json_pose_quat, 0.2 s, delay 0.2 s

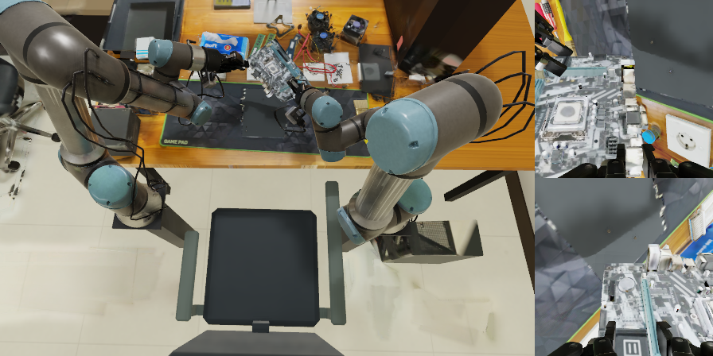R 399 -107 143, 72 21 -66, 38 67 63, 41. L 474 78 167, 35 -74 -57, 14 64 -75, 19. Camera -273 -15 1066, 34 0 -94, 2 -100 1
{"right": {"position": [0.399, -0.107, 0.143], "rotation": [0.332, 0.319, 0.853, 0.247], "gripper": 0.041}, "left": {"position": [0.474, 0.078, 0.167], "rotation": [0.193, -0.013, 0.885, -0.423], "gripper": 0.019}}

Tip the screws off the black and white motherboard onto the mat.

{"right": {"position": [0.388, -0.103, 0.149], "rotation": [0.438, 0.232, 0.828, 0.262], "gripper": 0.001}, "left": {"position": [0.441, 0.088, 0.171], "rotation": [0.318, -0.007, 0.832, -0.454], "gripper": 0.000}}
